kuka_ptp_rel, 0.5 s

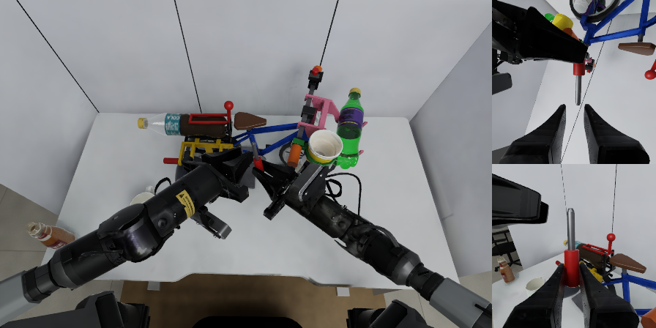R joints 40 71 -39 -26 -29 27, 272 -25 346, 61 79 -1, 79 -61 -7, 16. L joints -59 68 -65 50 23 110, 259 15 415, 72 -65 -24, 56 76 -33, 21. Camera 1 -6 850, 49 2 -87, 3 -100 -1

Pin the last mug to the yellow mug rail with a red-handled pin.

R: GRIP(1.8)
L: PTP_REL {A1 -1.70, A2 -2.73, A3 1.01, A4 -0.43, A5 2.41, A6 0.53}
L: GRIP(20.9)
